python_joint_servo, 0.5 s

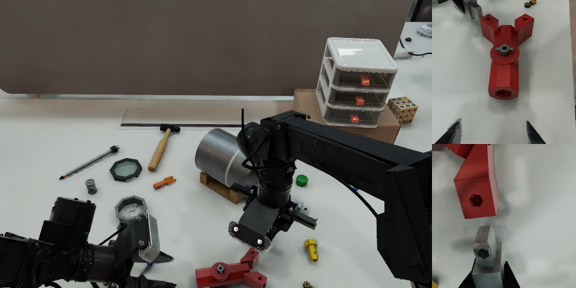R joints 28 129 109 -70 -1 -118, 385 -102 33, -2 0 -100, 58 81 -1, 18. L joints -15 95 36 9 49 44, 288 88 48, 20 -84 -50, -97 -22 -1, 49. Camera -43 1 606, 77 0 -63, 0 -100 0
right.servo_j([0.490, 2.255, 1.909, -1.219, -0.011, -2.063])
right.gripper.move(0.018)
left.servo_j([-0.266, 1.650, 0.631, 0.162, 0.847, 0.768])
left.gripper.move(0.049)

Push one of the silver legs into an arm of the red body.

right.servo_j([0.492, 2.243, 1.853, -1.153, -0.003, -2.063])
right.gripper.move(0.000)
left.servo_j([-0.273, 1.675, 0.663, 0.099, 0.878, 0.818])
left.gripper.move(0.048)
